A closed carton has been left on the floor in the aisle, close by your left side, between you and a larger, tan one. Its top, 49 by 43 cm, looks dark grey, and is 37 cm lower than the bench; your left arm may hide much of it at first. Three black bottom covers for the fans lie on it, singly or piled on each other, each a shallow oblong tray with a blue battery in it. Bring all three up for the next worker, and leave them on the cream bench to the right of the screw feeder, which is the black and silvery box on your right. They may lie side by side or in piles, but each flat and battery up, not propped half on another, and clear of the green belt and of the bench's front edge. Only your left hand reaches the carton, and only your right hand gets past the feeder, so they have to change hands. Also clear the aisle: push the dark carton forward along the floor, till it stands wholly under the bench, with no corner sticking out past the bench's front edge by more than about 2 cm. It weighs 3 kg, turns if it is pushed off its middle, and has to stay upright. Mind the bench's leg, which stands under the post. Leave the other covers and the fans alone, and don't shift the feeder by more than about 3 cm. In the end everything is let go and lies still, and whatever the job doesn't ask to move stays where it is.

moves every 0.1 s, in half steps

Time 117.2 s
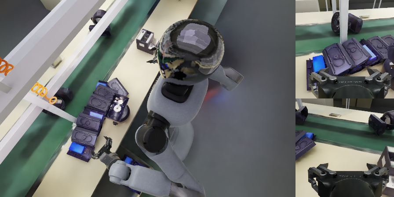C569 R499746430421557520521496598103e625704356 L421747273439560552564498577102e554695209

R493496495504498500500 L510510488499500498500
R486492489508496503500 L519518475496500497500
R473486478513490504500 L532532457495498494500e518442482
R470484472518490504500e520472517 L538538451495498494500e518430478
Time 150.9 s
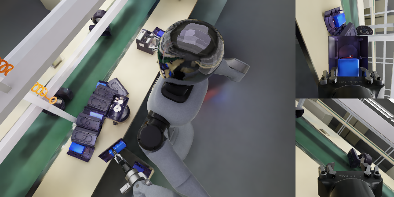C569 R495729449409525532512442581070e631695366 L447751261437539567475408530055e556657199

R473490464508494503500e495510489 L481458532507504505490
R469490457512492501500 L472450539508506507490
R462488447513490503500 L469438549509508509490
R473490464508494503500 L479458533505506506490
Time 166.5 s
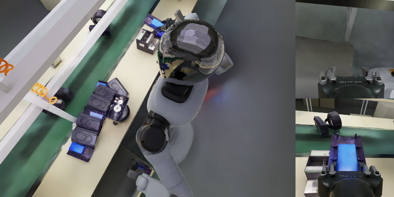C569 R522736500432555548553491585055e618709388 L466821238461586531546489588070e544680195

R528506537492506502490e521460532 L512546485491502491500
R532524533494506496490 L512544485490502489500
R532534537489506496490 L517560480488502486500
R537540542487508497490e509466536 L512568480488502486500e479550511
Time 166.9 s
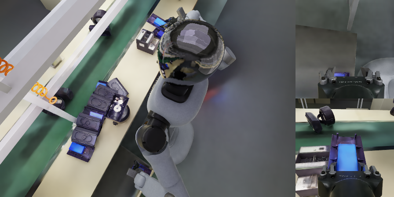C569 R529741507435559548557496582055e620704393 L469832234469592525546491588070e540687196

R523524531493504499490e514464527 L512546483490502489500e489534510
R522538522494502496490 L511546486490502489500
R522552522494504496490 L516560483488502486500
R526560525492504497490e504476525 L514568479487502487500
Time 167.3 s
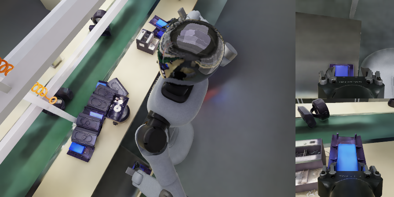C569 R534750512438563547559499581055e621699398 L472843231478596518546494588070e536695198

R514536520e508468525 L512546483491502491500
R515542512496500497490 L513546482490502489500
R512550510496500497490 L514552479489502488500
R511552508 L508550485490502489500
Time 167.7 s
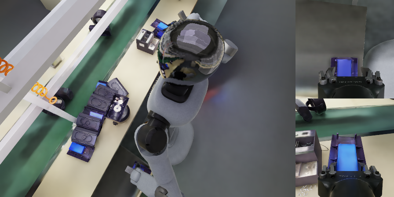C569 R537760514439565545560500580055e622696401 L474853228486598511547497588070e531703200

R505536511499500498490e498484519 L512542483491502491500
R505526509e501478520 L508532489495500494500
R505524506 L509526491495500494500
R506524504497500499490 L508522494495500494500e475510499
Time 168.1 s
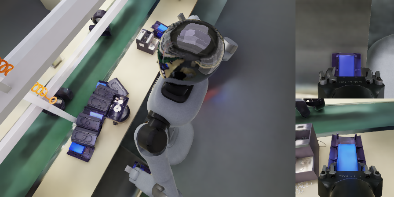C569 R538766515440566545560500580055e622694403 L476860226491599507547498588070e527707202

R503516505 L504518496e476506497
R496508506 L503514492496502497500
R496508504500500500490e500484513 L505512493
R500508504e503482514 L503510496496502497500
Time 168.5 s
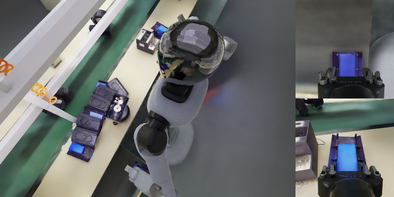C569 R538769515440566545560500580055e621694405 L476862225493600505547499588070e524709202

R502506504 L504508498
R504508503 L500506500
R500508504 L503508496e484500495
R498502505 L502506499e484498495
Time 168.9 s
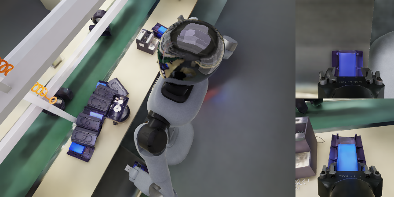C569 R539771515441567544560500580055e621693405 L477864224494600504548499588070e522709202

R497496504
R496494504
R496494504e500490509
R497494504
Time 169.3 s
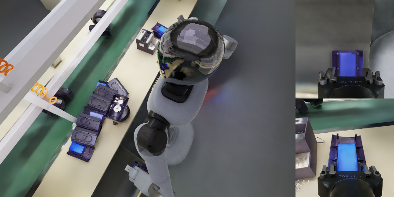C569 R539771515441567545560500580055e621692406 L477864224494600504548500588070e522709202

hold
hold
hold
hold
hold
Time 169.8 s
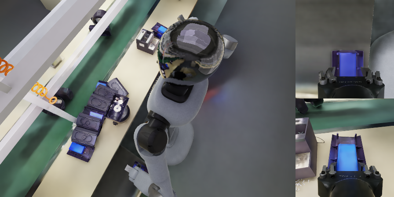C569 R539770515440567544560500580055e621692406 L477864224494600504548500588070e521710202

hold
hold
R501512502 L497520504
R501524502 L496540504
R500528500 L498550505
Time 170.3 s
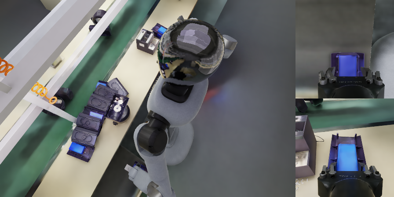C569 R539773516440567545560500580055e621692407 L475869225493600504548500588070e519713205

R497522499 L504552498
R497518499 L504546496
R498518501 L506540495
R500512500499500498517 L507524496498500496470
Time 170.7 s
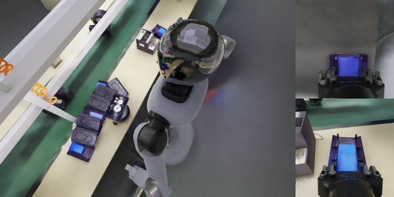C569 R539776516440566545560500580056e620694407 L475877225493600504548500588066e516719210

R499506498499500498517 L506508499499500498470
R501506497499500498514 L503500501500500500479
R501506497 L503500501500500500487
R500506496 L503500501500500500486
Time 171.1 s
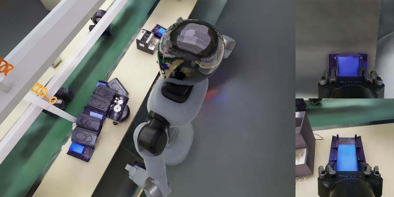C569 R539776516440567545560500580071e620694408 L475878225494600504548500588054e516720211

R502506495 L503500501500500500486
R501504497
R501504497
R501504497
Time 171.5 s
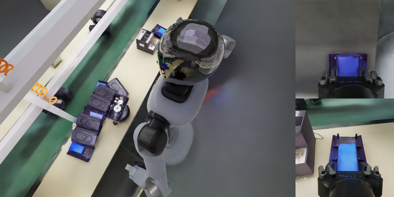C569 R539777516441567544560500580071e620693407 L475878225494600504548500588054e516719210

R505488497 L502480499
R508474494 L502462499
R510444488501498502500 L493424504507498505490
R511422481504496503500 L482394514513496512490
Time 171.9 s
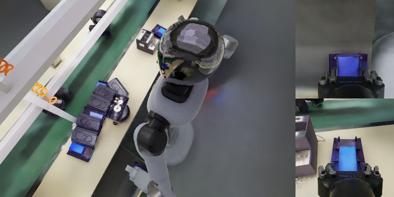C569 R540769514440567544559500580071e623691404 L476867224492600506546498589054e521711204

R498412474513490507500 L480382517518496518490
R486414464517484512500 L475382531524496521490e540404446
R480422456520484512500 L479382529526494520490e538404456
R476426456522484512500 L480382526524494521490
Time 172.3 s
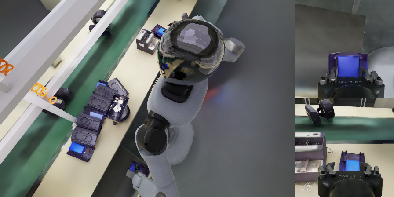C569 R537752507431556545551493586071e628689396 L473843228477595521543491590054e530692194

R467432447521482510500 L479382524524494521490
R463436445522482507500 L480382523524494521490
R464452447519484506500 L481402521521494519490
R468466454515488503500 L486422521518496513490
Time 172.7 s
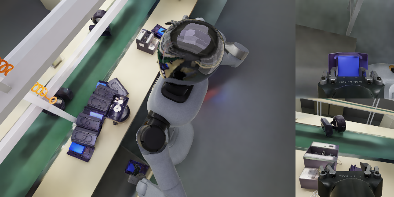C569 R530741497423546544541483590071e631688388 L469822232463587534541482590054e538677191

R472472458513490503500 L483426520515496512490
R479478472508492503500 L488450511509498509490e526476507
R481484471510494502500 L489452514513498507490e524478508
R474484462513492503500 L482438518515496508490
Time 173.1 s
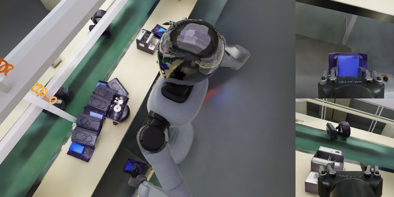C569 R525737491420541543537476590071e632689384 L467810234457581541540476589054e543670192

R467484452513490503500 L480428517516494510490
R477488469507492501500 L486450516511496508490
R477490467507494501500 L486452516510498506490
R471490461512492501500 L480438522514496506490
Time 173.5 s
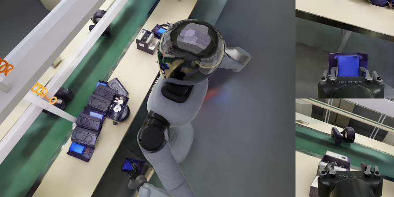C569 R520734484417537542532470590071e632689380 L464799237452575546538471588054e547664193

R463492449512490501500 L476428523517496507490
R477494467507494501500 L485452519512498505490e525492514
R476494465507494501500 L482454518513498504490e529496517
R471494461511492499500 L477440525518496504490
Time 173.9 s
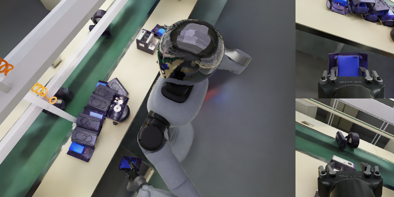C569 R514733477415534540527463589071e632690377 L461788241449568552537463585054e551661195

R464492451511490499500 L471430526516496505490
R477494467507494501500 L483454520511498504490
R477494467507494501500 L480452522513498503490e525502519
R471494461509494500500 L475440526516496501490e531504522
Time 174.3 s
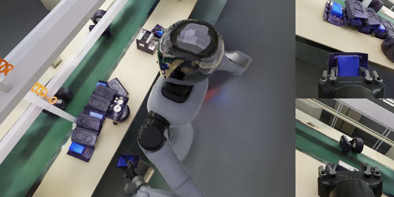C569 R509732470413531538523457587071e633690375 L458777245447563557535455582054e554659197

R464490451512490501500 L466430531520494503490
R476494465507492501500 L477452525514498502490
R478494466507494501500e497510486 L480456523513498500490
R471492461512494501500e496510484 L474444529518496500490e520512517
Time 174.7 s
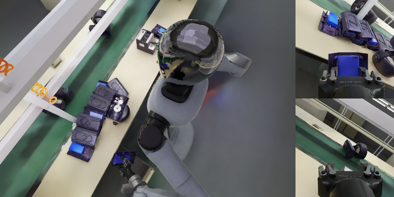C569 R503730462411529536518450585071e633691373 L453767249445556562532446578054e556658199

R462488452511492504500 L469434536518498500490e524518521
R474492466507494501500 L474454524512498501490
R475492468507494501500 L472452528514498502490
R469490462510492502500 L470446533519496497490
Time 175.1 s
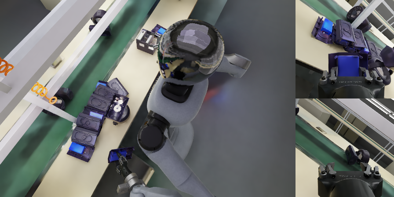C569 R497729455410526534515445582071e632691371 L448757254444551565528437573054e559660201

R464488451510490502500 L464434540521498496490
R475492468507494501500 L476454528513500500490e506522508
R474490466508494503500 L474458529513500498490e506528508
R468490460512492501500 L466448535520498495490
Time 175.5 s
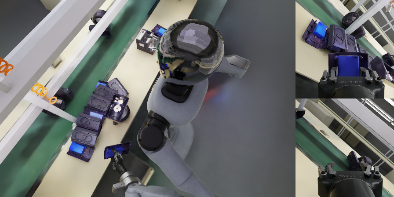C569 R492728448408524531511439578071e632692371 L443748260444545570524428565054e559663201

R464488451512490501500 L461436542521498496490
R475490468507494501500 L476458528514500497490
R475490468505494502500 L475458531514500497490e473494478
R469490462510492502500 L464450536519498493490e462490470
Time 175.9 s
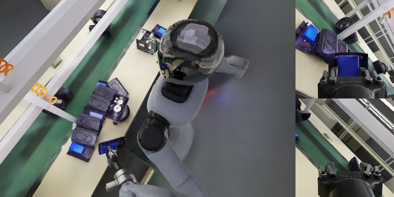C569 R486726441406522528507434575071e631693371 L436739266445539574520420557054e555664198

R462488452512490501500 L464444543521500492490
R474490466507494501500 L477462530513502495490
R474490466508494503500e493514499 L475460531513500495490e463488476
R468492460512492501500 L467452537519498493490e452482468
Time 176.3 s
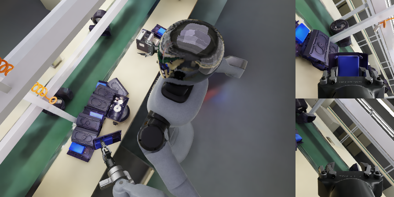C569 R480725434405519525503428569071e630695372 L430730273446533577514413547054e549663194

R465488453510492502500 L464446545521500492490
R475490468505494502500 L477464530513500495490
R474490466507494501500 L477462534513500495490
R468492460512492501500 L468456543518498491490e450492476
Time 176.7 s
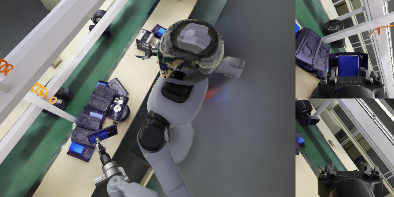C569 R475723426404518522501424564071e629697373 L424723279446527580508407537054e542663190

R463488449510490502500 L465446554520500495490e439492473
R477492467507494501500 L481468537512502496490
R475490468507494501500 L480470539512500496490
R468492460511494499500 L471466553515496495490
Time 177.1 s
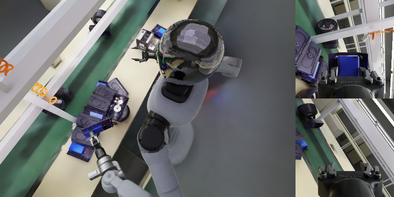C569 R469722419403517519498419559071e627700376 L418716287446522581503404528054e532663186

R464488451512492501500 L471458566515498495490
R476490465505494502500 L482470545510500497490e458504488
R477492467505496502500 L486476547508500498490e453506488
R470492459511496499500 L478482558511498495490
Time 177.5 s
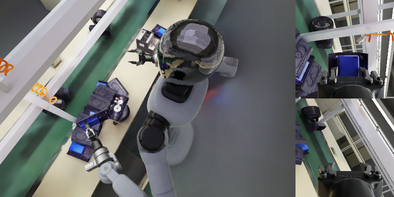C569 R464721412403516517496415553071e625703378 L413712297445519582499402521054e523666184

R465488448511492499500 L479474573511500495490
R475488463505494502500 L487480549507500496490
R477492467505496502500 L490484552506500499490
R471494461511496499500 L483494564504496498490
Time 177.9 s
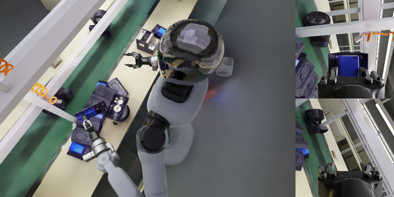C569 R458720405402515515494412547071e621708381 L409710309444517581495402518054e510670182

R466490450511494499500 L487490576505498497490
R475490463505494502500 L496490554
R475492463505496502500 L495496552502500499490
R470494459511496499500 L490502564499498498490
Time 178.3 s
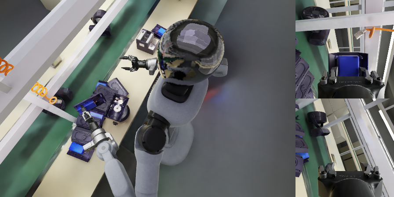C569 R452718397402515513492409541071e616713384 L407711320443518580493402516054e493671183

R466492450508494498500 L492500578499500498490
R477492467504496500500 L497498551
R478492466505496502500 L497500551500500500490e404478528
R472494458509498500500 L490506564499496498490e426540535
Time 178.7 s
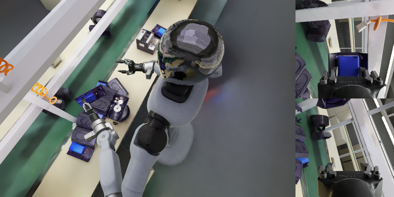C569 R447717390402514512490407535071e610719386 L405713332442520579490402518054e473670188

R466494450508496498500 L490502573
R476494465 L492500555500498500490e497610533
R477494467506498499500 L491496558e497608542
R474498462511498499500 L487500563500496500490
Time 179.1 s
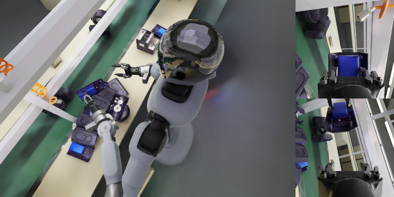C569 R442716382402515511489405529071e602725385 L404715344441522577489403520054e470690196

R470494455507496501500e460534469 L487500563
R476498465506498499500e468530463 L490496550502498499490
R482498473 L490500539
R485498479502500499500 L492496533500498500490
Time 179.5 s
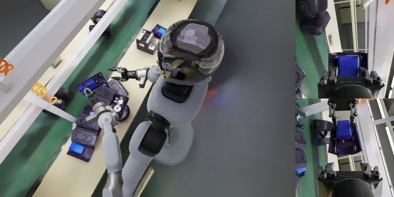C569 R437715376402515511488404524071e596730380 L402716354440523576487403520054e467704206

R486500482504500498500 L491496527
R489498483e486510478 L493494522
R494500488e492508475 L493496517e501526524
R495502489500498500500 L494496514e504526521
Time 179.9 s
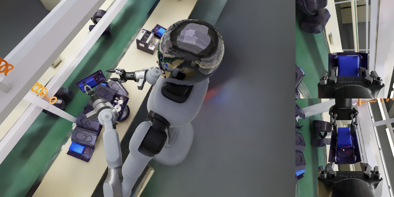C569 R435714373402515511488403523071e593732377 L402717358440524576487403520054e466709211

R495504491 L495494512
R494502492502500499500 L495494512499498503490
R494500492 L496494513
R495500489502500499500 L496494513
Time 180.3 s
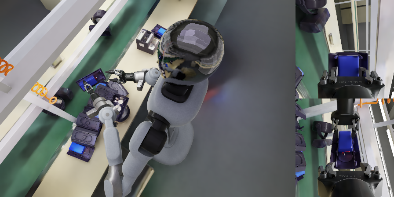C569 R434715372402515511488403521071e591733376 L401717360439524575487403521054e466712214

R497500495 L495494507
L496492502
L496492502
L496492502
L496492502
L498490501
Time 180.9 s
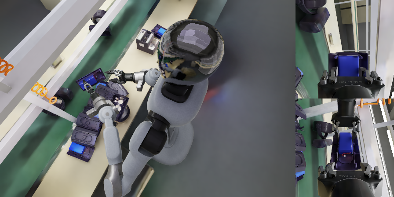C569 R434715371402515511487403521071e591734376 L401717361439524575487403521054e465713214

L498494501
L498494501
L500496500
hold
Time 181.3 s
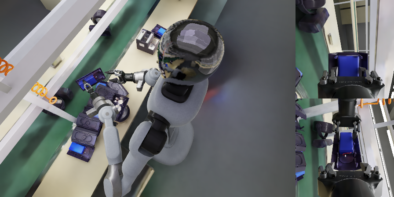C569 R434715371402515511487403521071e590734376 L401717361439524575488403520054e465713214

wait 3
R483502493
R466502486
R446500478
R435500473
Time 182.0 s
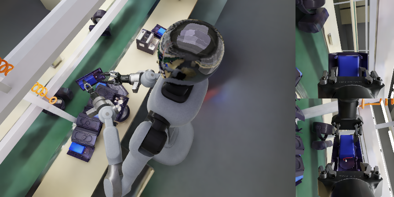C569 R426715368402515511487403521071e582738374 L401717361439523575488403520054e465713214

R435500473
R457500481e446514509
R464502491e456508520
R464504496
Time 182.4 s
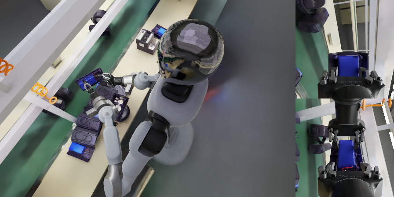C569 R417715365402515511488403521071e570741374 L401717361439523575488403520054e465713214

R465506498
R471504497
R476502497e472502516
R483502497e480500522
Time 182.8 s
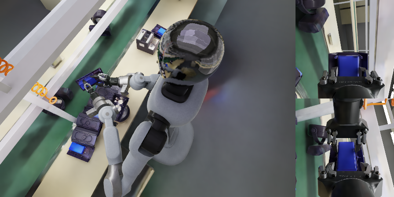C569 R411716365402515511488403522071e564742374 L401717361439523575488403520054e465713214

R487502502
R491504505
R489502505
R488502506
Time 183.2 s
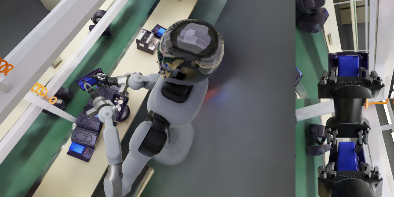C569 R409716365402515511487403521071e561742376 L401717361439523575488403520054e465713214

R489500505
R494500505500500500470e494498514
R496500504500500500470e495498516
R499502503503500501479
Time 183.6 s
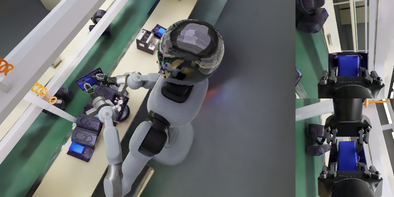C569 R408717366402516511487403522055e560742378 L401716361438523575488403520054e465713214

R499500503503500501487
R499500503502500499487
R499500503502500499487
hold
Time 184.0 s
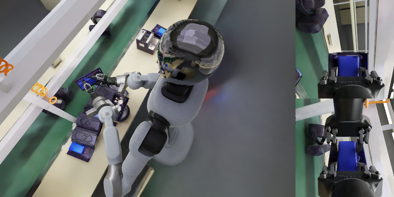C569 R408717366402516511487403521055e560742378 L401716361438523575488403520054e465713214

hold
L501502502499500498517
L501502502499500498517
L500500500500500500514
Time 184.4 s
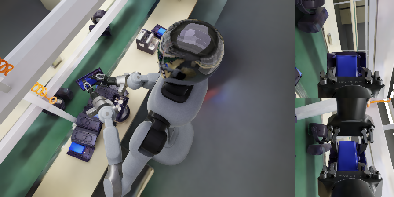C569 R408718366402516511486403521055e560742378 L401716361439523575488403520068e465713215

R500494500
R500494500 L497504499
R500494500 L499504498
hold
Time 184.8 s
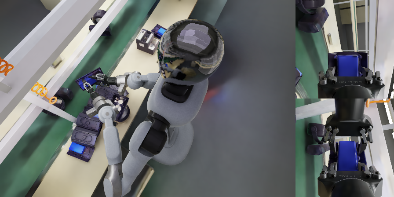C569 R408717366402516511487403521055e560742378 L401716361439523575488403520070e465712214

L510496484
L523490470
R515502521494502501490 L533488454498502505500
R532504545487506502490 L536492443494506510500
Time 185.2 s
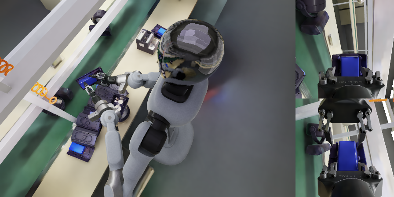C569 R409716369402515511488404524055e562742378 L405715353439523575490403522070e468706206

R539508559485510501490 L535496437493506513500e534428429
R525506537491506500490 L525494461496504509500e527458457
R529506539491506500490 L521504458490506512500
R537508551485508501490 L518502444488508522500
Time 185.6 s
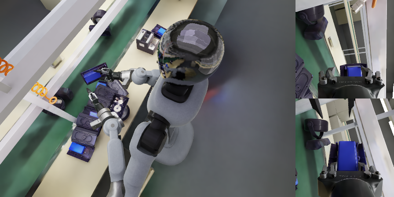C569 R415717378402516515490406533055e570740378 L410715343439521577501404528070e472690195

R533508548489508501490 L519508452488508517500
R532506546489508501490 L519512452488508517500
R538508553485508501490 L521510440488508520500e457348486
R541508558487508500490 L523518439485508519500e537428472
